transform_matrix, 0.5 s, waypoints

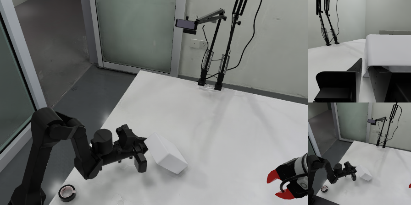R 373 -247 103, 72 -69 -4, -70 -72 0, 9. Camera -195 -447 809, 72 25 -65, 35 -94 3
matrix: 0.031 -0.695 0.718 0.373 -0.030 -0.719 -0.695 -0.247 0.999 0.000 -0.043 0.103; gripper: 0.009

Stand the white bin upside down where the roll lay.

matrix: 0.115 -0.699 0.706 0.361 -0.111 -0.715 -0.690 -0.235 0.987 0.001 -0.160 0.082; gripper: 0.050
